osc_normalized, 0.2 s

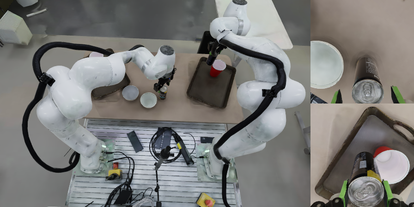R 588 -357 229, 1 0 -100, 26 -97 0, 53. L 364 -29 125, -1 0 -100, 71 -70 0, 76. Camera -208 14 1062, 44 0 -90, 4 -100 2

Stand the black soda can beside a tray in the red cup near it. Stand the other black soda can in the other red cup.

[-0.008, -0.166, 0.038, 0.000, 0.000, 0.000, 0.72, -0.003, -0.001, -0.086, 0.000, 0.000, 0.000, -0.69]
